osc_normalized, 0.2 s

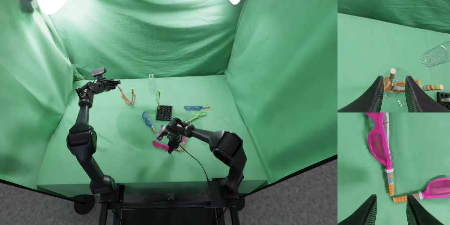R 219 -48 80, 4 -4 -100, 91 -41 5, 29. L 531 300 220, 65 -25 -72, -2 -95 32, 28. Camera -170 -18 1026, 53 0 -85, -2 -100 -2

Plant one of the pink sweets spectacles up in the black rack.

[0.000, 0.015, -0.037, -0.041, 0.026, 0.019, 0.44, 0.002, 0.002, 0.001, 0.000, 0.000, 0.000, 0.43]
